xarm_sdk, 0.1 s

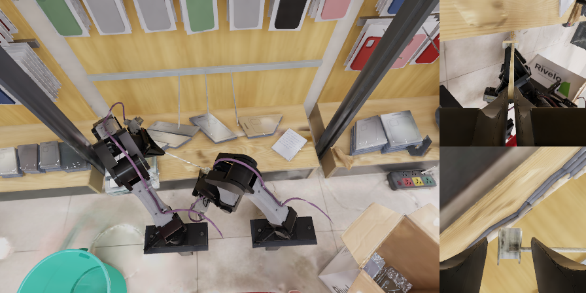R 259 90 223, 63 42 -65, 14 77 63, 50. L 308 252 369, 26 -68 -69, 23 -65 73, 6. Camera -180 24 1282, 48 0 -88, -5 -100 -2
right.set_servo_cartesian([259.2, 89.8, 223.2, 136.0, 25.2, 147.6])
right.set_gripper_position(487)
left.set_servo_cartesian([307.7, 252.0, 368.9, 133.4, -0.6, 20.3])
left.set_gripper_position(54)

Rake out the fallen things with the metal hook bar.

right.set_servo_cartesian([252.4, 85.5, 231.0, 135.6, 24.9, 147.1])
right.set_gripper_position(490)
left.set_servo_cartesian([307.7, 252.0, 369.0, 133.4, -0.6, 20.3])
left.set_gripper_position(0)
